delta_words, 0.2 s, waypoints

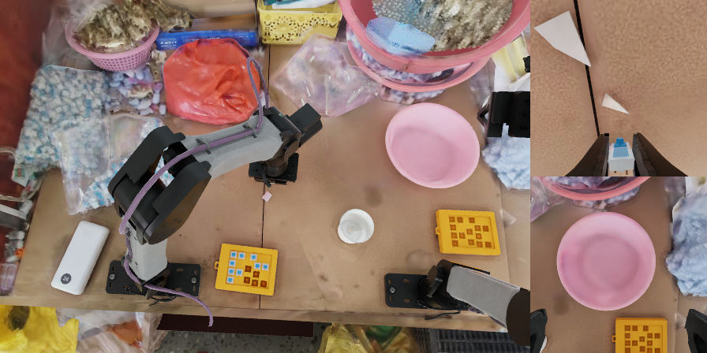R 409 543 288, 2 89 46, 100 0 -4, 90. L 13 808 270, -2 100 -1, 99 1 -13, 14. Camera 842, 0 95 32, 100 0 0

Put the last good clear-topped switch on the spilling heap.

R right 0 tipaway 0 L left 1 up 33 near 1 tipaway 1 tipright 1 close 5
